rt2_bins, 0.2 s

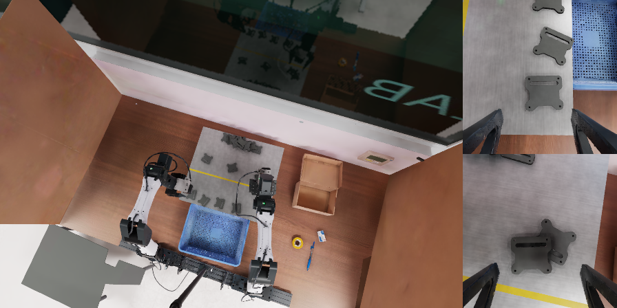R 488 -141 173, 55 12 -83, 26 -97 3, 78. L 334 196 179, -2 -55 -84, -99 -8 7, 63. Camera 228 -86 1475, 25 10 -96, 31 -95 -1

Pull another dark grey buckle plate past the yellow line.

0 130 130 116 126 129 129 41 155 126 127 129 126 174 22
